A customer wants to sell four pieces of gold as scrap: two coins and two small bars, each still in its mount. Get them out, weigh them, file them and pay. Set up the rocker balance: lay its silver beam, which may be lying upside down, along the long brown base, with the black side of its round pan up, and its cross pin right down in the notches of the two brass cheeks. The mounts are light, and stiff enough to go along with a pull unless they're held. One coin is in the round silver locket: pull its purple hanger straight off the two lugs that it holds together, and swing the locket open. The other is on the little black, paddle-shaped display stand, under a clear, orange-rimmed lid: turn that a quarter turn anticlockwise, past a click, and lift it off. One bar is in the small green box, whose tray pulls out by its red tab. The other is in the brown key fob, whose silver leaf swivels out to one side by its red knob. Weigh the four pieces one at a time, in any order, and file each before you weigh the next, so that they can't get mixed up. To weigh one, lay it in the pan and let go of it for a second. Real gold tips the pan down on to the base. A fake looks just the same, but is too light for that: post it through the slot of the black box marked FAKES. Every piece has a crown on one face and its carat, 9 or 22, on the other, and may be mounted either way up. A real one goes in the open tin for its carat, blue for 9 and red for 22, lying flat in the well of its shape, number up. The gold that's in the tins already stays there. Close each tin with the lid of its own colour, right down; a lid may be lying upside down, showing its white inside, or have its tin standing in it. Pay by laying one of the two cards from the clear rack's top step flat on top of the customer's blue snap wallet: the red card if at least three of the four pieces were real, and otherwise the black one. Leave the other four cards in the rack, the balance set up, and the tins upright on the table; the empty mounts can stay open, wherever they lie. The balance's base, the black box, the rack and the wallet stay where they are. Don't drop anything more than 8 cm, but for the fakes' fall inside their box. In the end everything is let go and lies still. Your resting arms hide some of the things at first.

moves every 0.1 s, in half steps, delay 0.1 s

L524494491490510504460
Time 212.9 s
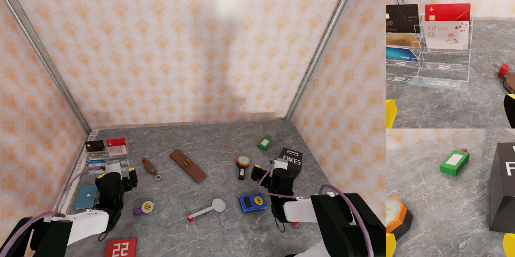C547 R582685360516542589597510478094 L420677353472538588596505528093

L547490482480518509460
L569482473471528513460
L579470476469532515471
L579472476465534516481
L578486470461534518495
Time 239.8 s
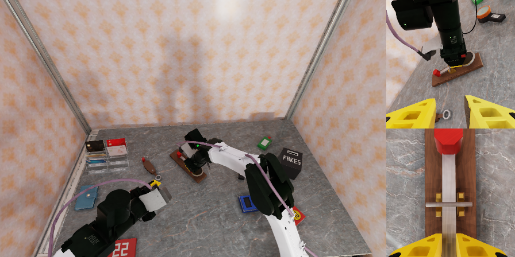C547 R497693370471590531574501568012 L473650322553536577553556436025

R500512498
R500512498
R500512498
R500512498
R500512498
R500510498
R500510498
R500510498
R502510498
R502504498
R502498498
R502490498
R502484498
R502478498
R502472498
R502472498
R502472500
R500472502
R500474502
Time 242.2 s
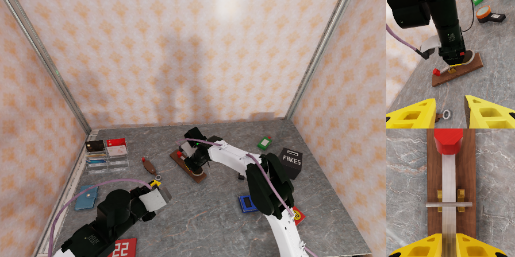C547 R497691370471591529573501568012 L473650322553536577553556436025

R500492504
R500492504
R500492504
R500492504
R500492504
R500492504
R500492504
R500492504
R500492504
R500492504
R500494504
R500494504
R502494504502500502500
R502494504
R500494504
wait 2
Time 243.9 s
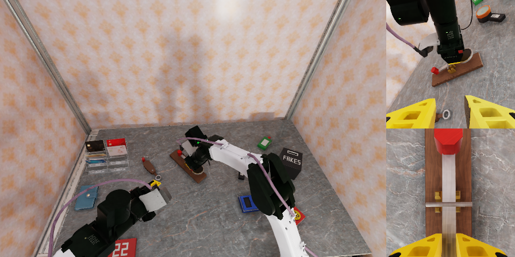C547 R497690371471591530574501568012 L473650322553536576553556436025

R498508498
R498512498
R498518498
R498522496
R500530494
R502534490
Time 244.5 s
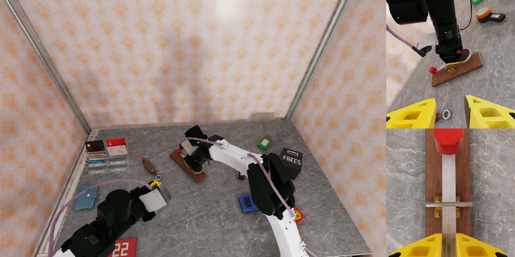C547 R497689372470590532574501568012 L473650322553536576553556436025

R505540488
R505546486494500498500
R505544486494500498500
R505538486494500498500
R505532488494500498500
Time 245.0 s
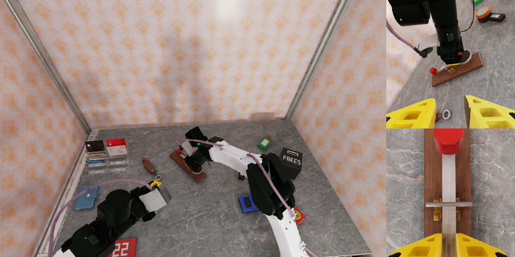C547 R496691372469589533574500568012 L473650322553536576553556436025

R505530488492500496500
R505532486492500496500
R507532486492500496500
R507532486492500496500
R505528488492500496500
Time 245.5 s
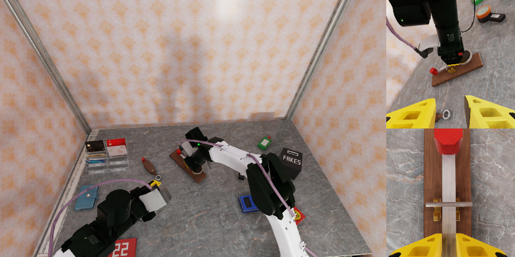C547 R497692371469589533574501568012 L473650322553536576553556436025

R502522492
R502520494
R502520494
R502520494
R502520494
R502516494
R502510496
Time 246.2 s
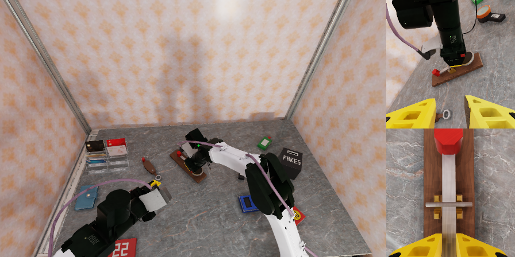C547 R497694371470590531573501568012 L473650322553536576553556436025

R502504498
hold
hold
hold
R500496500
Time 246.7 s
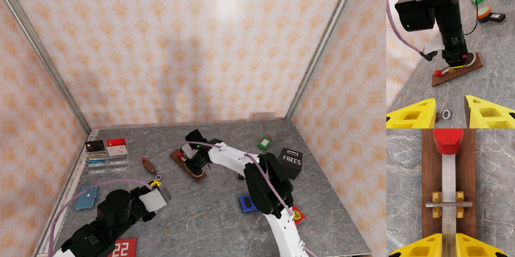C547 R497695370470591530573502568012 L473650322553536576553556436025

R500496500
R500496500
R502496502
R502496502
R500496502
R500496500
R500496500502500502514
R500496500502500502512
R500496500502500502508
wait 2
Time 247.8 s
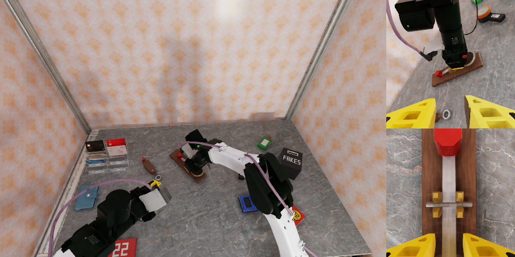C547 R497695370470591530573502568024 L473650322553536576553556436025

R500496500
R500494500
R500494500
R500492500
R500492500
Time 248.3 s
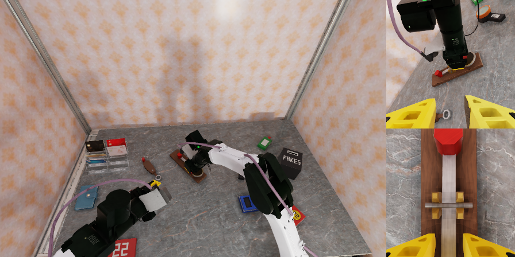C547 R497696371470590530573501568024 L473650322553536576553556436025

R500492500
R500492500
R500492500
R500494500
R500496498
R500496498
R500496498
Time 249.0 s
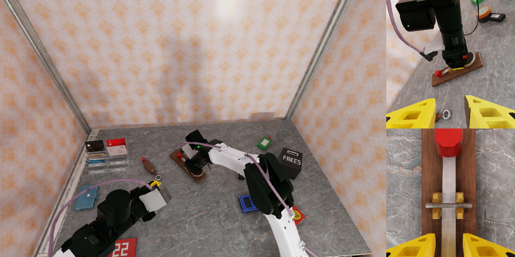C547 R497695371470590531573501568024 L473650322553536576553556436025

hold
hold
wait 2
R504496496 L485500479
R506490494 L472500459
R508484492 L459500442
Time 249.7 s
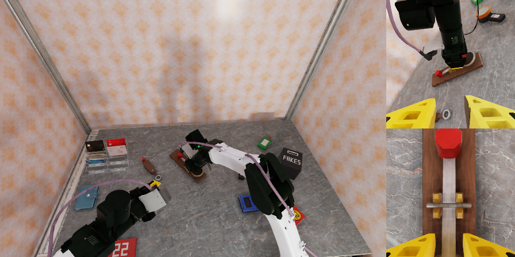C547 R497694370470590531573501568024 L472650320554535577554556437025

R508478490 L455504436
R508476490 L463518444492500506500
R511476488 L470532455488500507500
R503466484498500498515 L481534469488500509500
R493458480500500500515 L487534481488498509500
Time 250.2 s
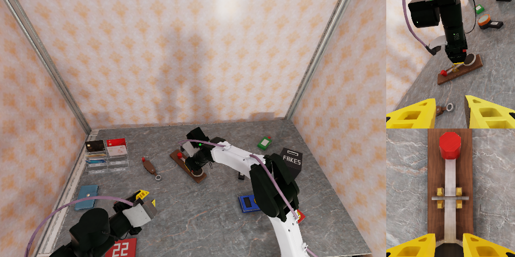C547 R498688369469590532573501568031 L466646310555530578555557439025

R463468474506500504508 L492528490490498508500
R433478469514502511500 L492520494492498506500
R416492466515502513500 L492514496494498504500
R407508470519502515500 L492514496494498504500
R409512484523506517500 L492510496
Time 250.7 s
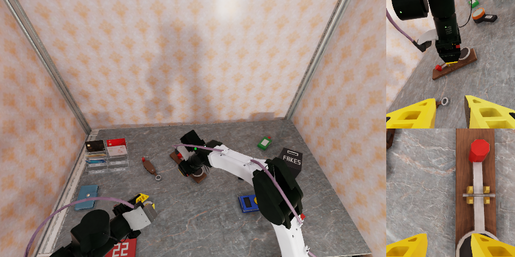C547 R489686360465588533572502570038 L465649309555534576553556437025

R412512492525508519500 L494504498
R410514496525508521500
R414516498525508521500
R424522500521508517500
R448526508516508511500 L500496502
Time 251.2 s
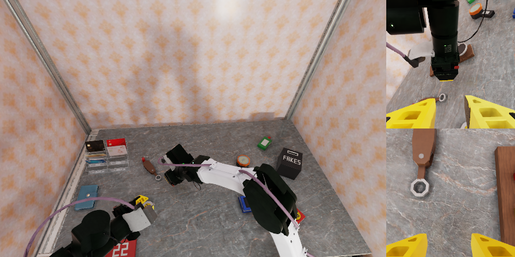C547 R475686355457579543572501569038 L465650309554536576553556436025

R456536508512508509500 L500494502
R464550506510508504500 L500496502
R464560500508506502500 L500496502
R464562496506504502500 L500496502
R468556498506504502500 L500496502
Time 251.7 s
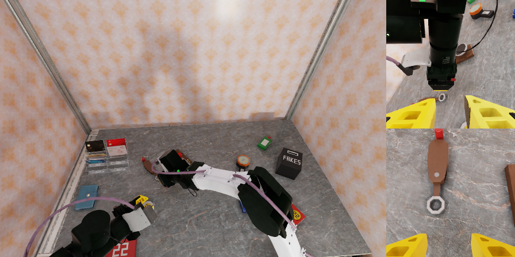C547 R469686354454574549574501568038 L465650309554536576553555436025

R472552503506504502500 L500496502
R474550503506504502500 L500496502
R474552501 L500496502
R474556497 L500496502
R478554497 L500496502
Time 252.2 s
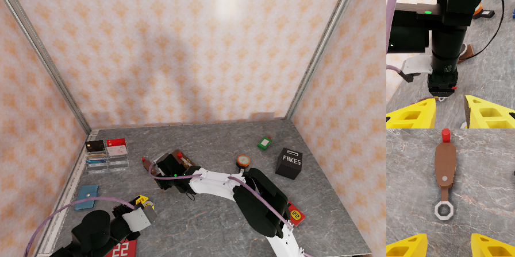C547 R466688354453572551574501567038 L465650309554536576553555436025

R482550501 L500496502
R486544503 L500496500
R486542505 L502496500
R486542505 L502496500
R486542505 L502496500
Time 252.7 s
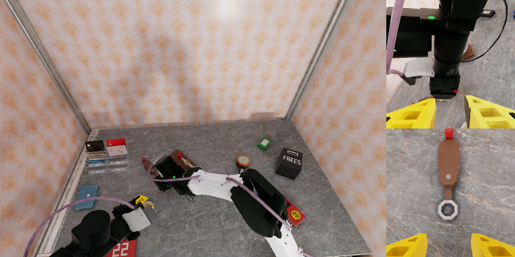C547 R465689353453572551574501567038 L465650309554536576553556436025

R488536503 L502496500
R490518502 L502496500
R492498506 L502496500
R494488508504500504500 L502496500
R496490506 L502496500
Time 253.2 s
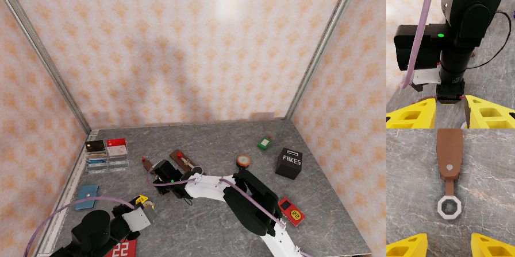C547 R464695353454573551575500567038 L465650309554536576553556436025

R498492504 L502496500
R500494502
R500496502
R500496502
R500496502
R500496502
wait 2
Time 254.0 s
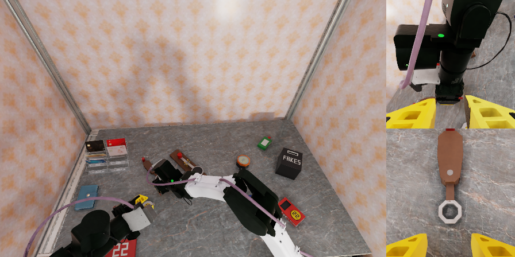C547 R463694354454572552575500567038 L465650309554536576553556436025

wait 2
R496510508502500500500
R489518514
R489520514502502502500
R491528514
R493530512
R491524514
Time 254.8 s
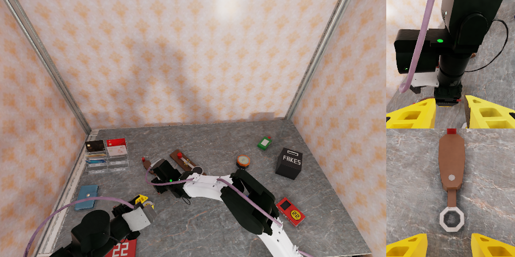C547 R461696355453571552575500567038 L465650309554536576553556436025

R491522516
R491520516
R493520514
R493522512
R495522512
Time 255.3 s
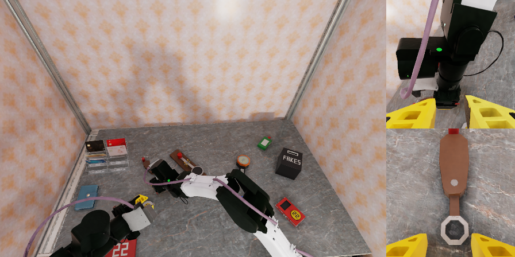C547 R459698357453571553575500567038 L465650309554536576553556436025

R498520510
R502516508
R504514506
R504512506
R502512506
R504512506
R504512506
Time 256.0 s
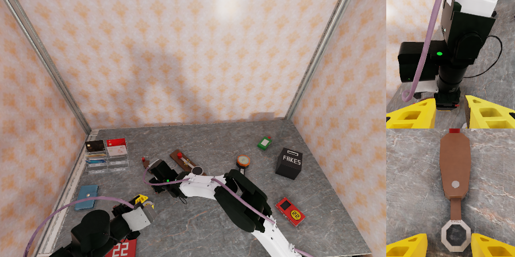C547 R458700357453571553575500567038 L465649309554536576554556436025

R504508506
R504504504
hold
hold
hold
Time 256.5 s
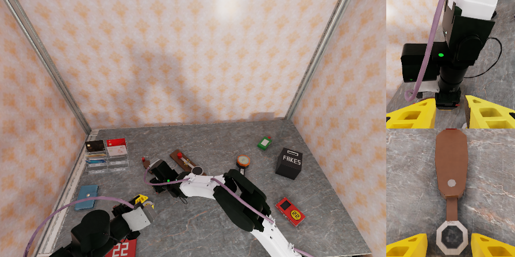C547 R459701358453571553575500566038 L465649309554536576554556436025

hold
R500502498502498500478
R500502498502498500478
R500502498500498500488
R502502498500500500491
